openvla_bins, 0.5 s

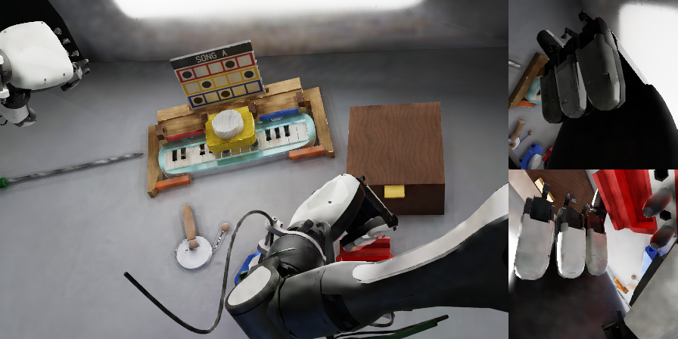R 144 117 760, 23 59 78, -11 81 -58, 73, tips 35 123 72, 41 23 80, 22 76 5, 36 77 -8, 48 76 -26. L -314 -108 932, 22 60 77, 68 -66 32, 53, tips 36 -106 67, 36 -27 70, 23 -70 6, 37 -68 -8, 51 -65 -21. Camera 719, -22 -59 -77

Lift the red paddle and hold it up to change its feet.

118 110 104 128 121 140 80 128 128 128 128 128 128 128 128 128 128 128 128 128 128 128 146 127 108 125 167 117 172 128 126 128 128 130 128 128 128 128 128 128 128 128 128 128
